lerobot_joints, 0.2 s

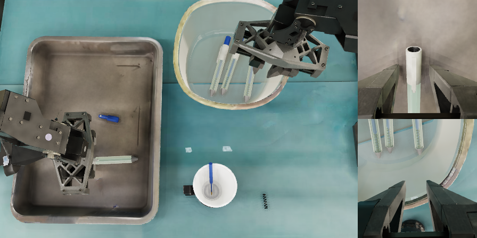R joints -21 -5 25 0 66 84, 118 -158 150, 2 7 -100, -26 -96 -7, 21. L joints -7 5 44 1 41 170, -31 184 16, 0 0 -100, 100 4 0, 30. Camera -157 -4 812, 26 0 -97, 1 -100 0
{"right_j1.pos": -21.5, "right_j2.pos": -5.3, "right_j3.pos": 25.1, "right_j4.pos": 0.0, "right_j5.pos": 65.9, "right_j6.pos": 83.9, "right_grip.pos": 31, "left_j1.pos": -7.1, "left_j2.pos": 4.7, "left_j3.pos": 44.2, "left_j4.pos": 1.1, "left_j5.pos": 41.0, "left_j6.pos": 170.0, "left_grip.pos": 45}

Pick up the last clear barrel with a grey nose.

{"right_j1.pos": -16.4, "right_j2.pos": -8.6, "right_j3.pos": 30.0, "right_j4.pos": 0.3, "right_j5.pos": 63.9, "right_j6.pos": 87.1, "right_grip.pos": 33, "left_j1.pos": -7.1, "left_j2.pos": 5.0, "left_j3.pos": 43.9, "left_j4.pos": 1.0, "left_j5.pos": 41.5, "left_j6.pos": 170.1, "left_grip.pos": 0}
